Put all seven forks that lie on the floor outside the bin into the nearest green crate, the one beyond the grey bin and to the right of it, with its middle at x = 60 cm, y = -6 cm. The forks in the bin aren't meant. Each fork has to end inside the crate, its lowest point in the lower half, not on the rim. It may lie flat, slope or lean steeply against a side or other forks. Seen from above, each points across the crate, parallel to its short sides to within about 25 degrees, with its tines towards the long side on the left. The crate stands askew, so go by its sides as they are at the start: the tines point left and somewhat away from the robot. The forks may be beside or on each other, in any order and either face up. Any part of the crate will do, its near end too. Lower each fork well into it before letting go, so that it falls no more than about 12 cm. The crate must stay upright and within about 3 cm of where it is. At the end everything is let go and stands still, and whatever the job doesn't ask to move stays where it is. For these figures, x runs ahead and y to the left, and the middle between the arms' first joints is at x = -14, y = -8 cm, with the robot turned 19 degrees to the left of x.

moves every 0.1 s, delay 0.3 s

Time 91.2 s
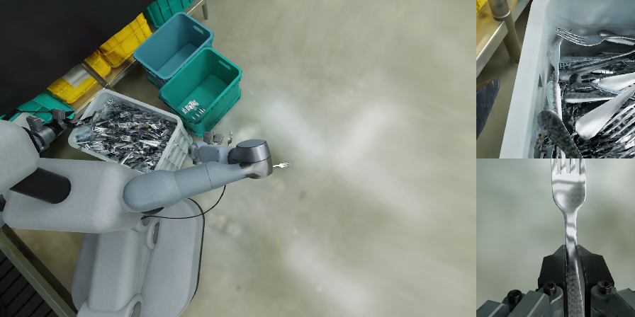C575 R481788345537587533593468481009e514661293 L300747376524560577596499471101e263701230

R466465544502490502492
R465466546502490502492
R464469548502489501492
R466471550502489501492
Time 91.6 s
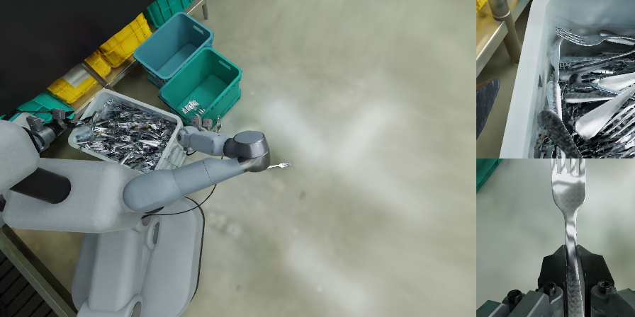C575 R470775360532587538594468492009e512659298 L300747376524560577596499471101e263701230

R465475549501489502492e486497524
R465478550501489502492e485498525
R463485550500488502492
R463490550499487501492
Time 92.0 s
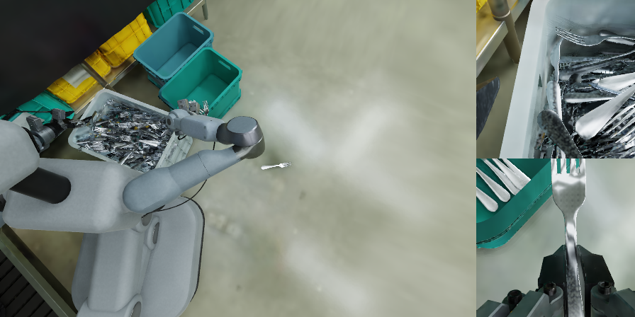C575 R454764377523587543595471507009e507655308 L300747376524560577596499471101e263701230

R466496551499487501492
R469503550499486501492
R477515542498487501492
R483524535497488501492e472495526
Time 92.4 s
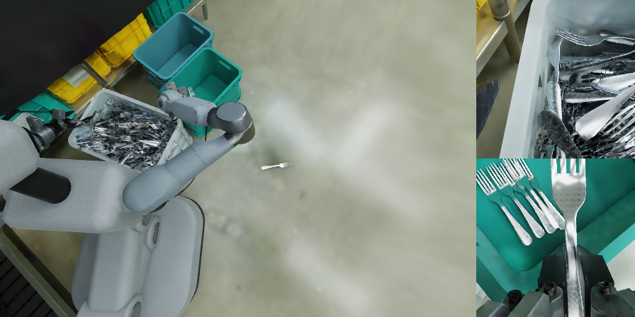C575 R436758399511589545592474529009e498653321 L300747376524560577596499471101e263701230

R493538525496487500492e473497524
R501544523497487498492
R509555515496488498492
R510562509495488499492
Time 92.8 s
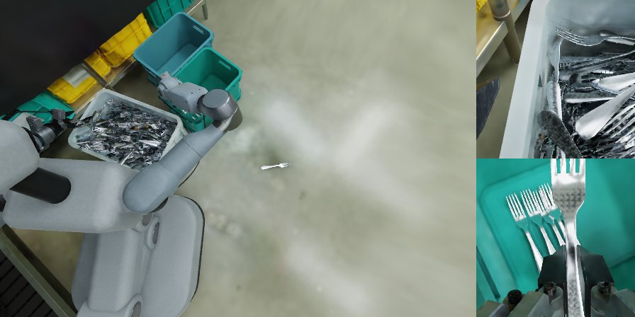C575 R423766414498590543585479549009e487654332 L300747376524560577596499471101e263701230

R513564506495490498492
R513563506496491497492e470529515
R510561504497493498492e468533512
R510559504497494497492
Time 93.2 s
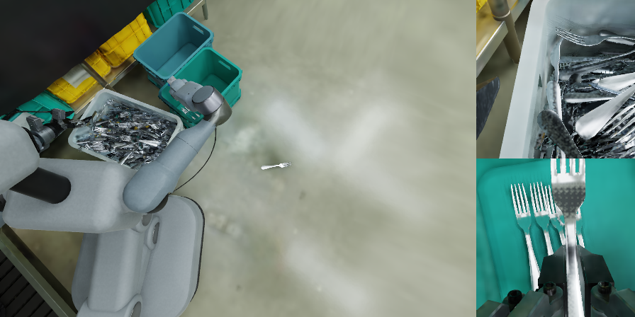C575 R424787419490593536573482566009e477661339 L300747376524560577596499471101e263701230

R509553504498495497492
R507546505499497498492
R507537504
R506531504e484533493
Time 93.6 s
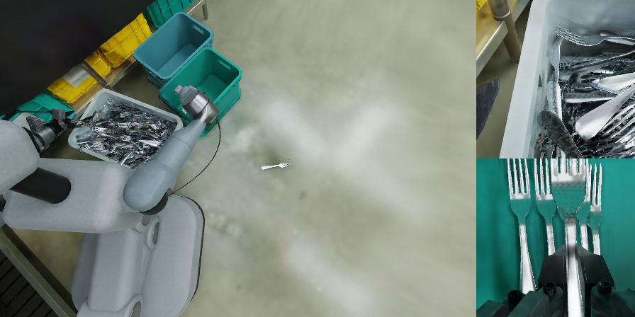C575 R425812420488595530565484575009e464674343 L300747376524560577596499471101e263701230

R504523503e489527493
R502518501
R501512501500500500492
R502509501
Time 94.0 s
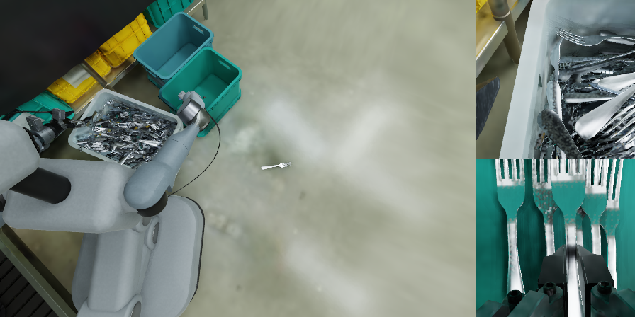C575 R426826421489595529562484576009e456687342 L300747376524560577596499471101e263701230

R503505501501499499522
R503502500500500499522
R501500500500500500518
R500500500500500500505
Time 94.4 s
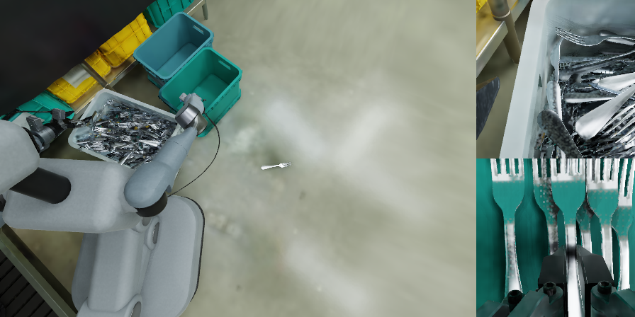C575 R426831421489595529563484576010e452693340 L300747376524560577596499471101e263701230

hold
hold
hold
R501495500
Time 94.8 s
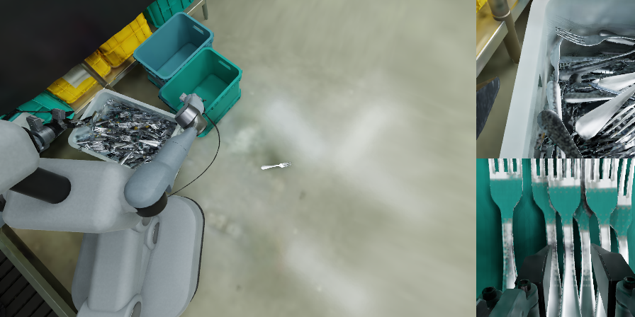C575 R426831422489595530562483576029e453693340 L300747376524560577596499471101e263701230

R501489501
R500476502
R499467502501501501500
R501454502504504502500
R504446500506507503500
R507440497508512505500e556467481
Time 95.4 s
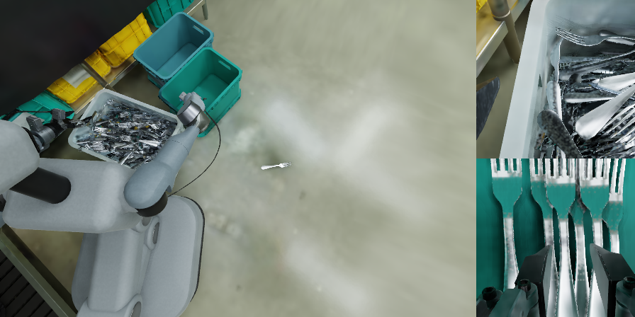C575 R427827421490595529562483576029e456689341 L300747376524560577596499471101e263701230

R509439495510516505500e556475473
R512440492510519506500
R513440492510520506500
R520443490510523505500
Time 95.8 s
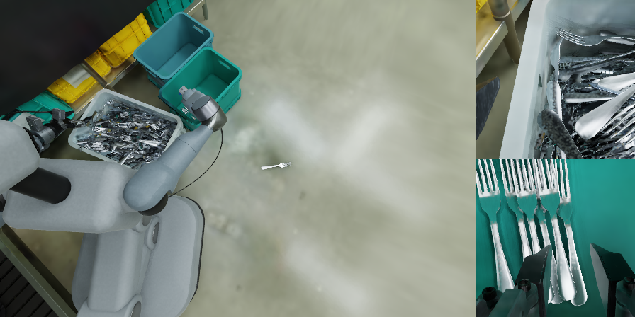C575 R434804422493591541574477563029e476674337 L300747376524560577596499471101e263701230

R523445489509525504500
R526452486506526504500
R529456487505526504500
R536466484503527503500
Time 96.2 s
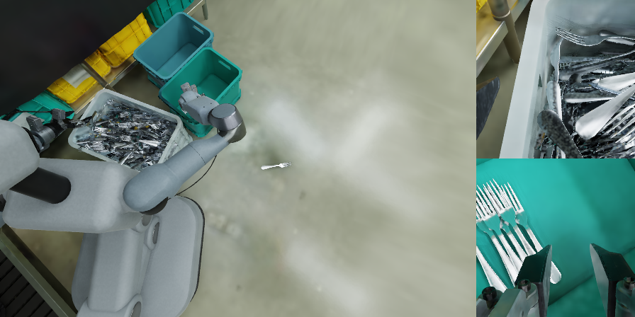C575 R444781419505584554592475530029e493668325 L300747376524560577596499471101e263701230

R540474482502527504500
R543487479501527504500e513508480
R547497476499528503500e511512481
R547513471497527504500
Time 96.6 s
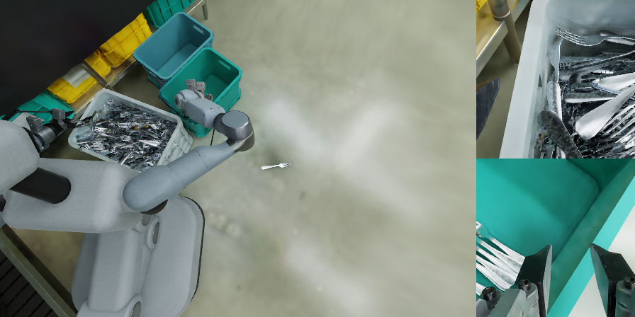C575 R460766412524582553597478490029e501666316 L300747376524560577596499471101e263701230

R550519472497527504500
R552525470496525504500
R549528470496523504500
R548531469496522503500
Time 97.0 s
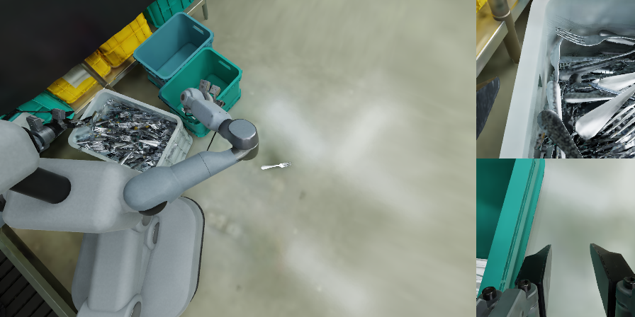C575 R478767401538584538586483453029e505669310 L300747376524560577596499471101e263701230

R547533470497521503500
R546534469497519503500e505514484
R547534468497518503500e504515483
R544536466497517504500
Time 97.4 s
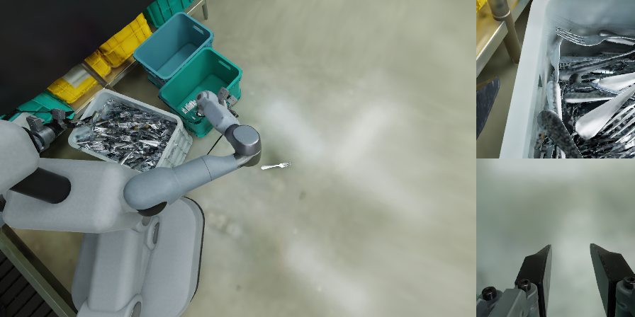C575 R495777390542588522570484430029e507671305 L300747376524560577596499471101e263701230

R545535466498516503500
R545534465499515503500
R544534463499514503500
R544533461499512502500
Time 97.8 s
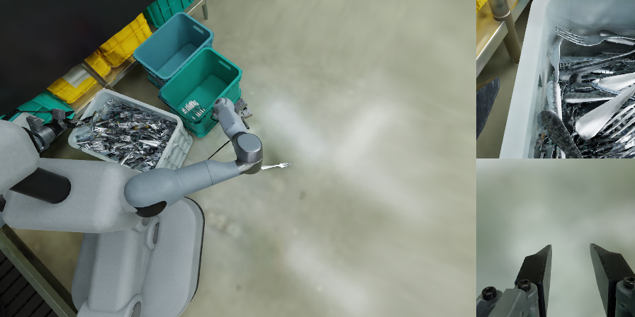C575 R514793376540591506549484414029e509677299 L300747376524560577596499471101e263701230

R543532461500511502500e503515479
R543531459501510502500e503515476
R542531457501510502500
R540528456502509502500
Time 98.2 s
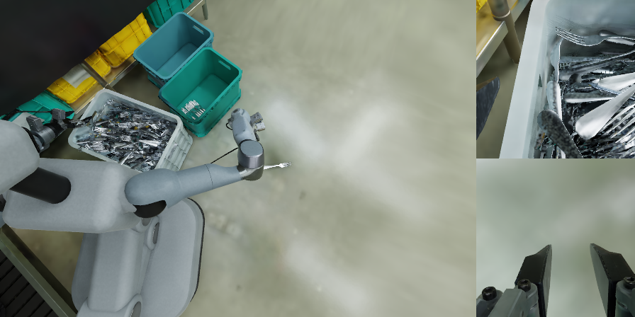C575 R530807362536593499534486407029e510680293 L300747376524560577596499471101e263701230

R539526458503507502500
R536521459503506501500e502508477
R531518462503505501500e501509477
R523515469503504502500
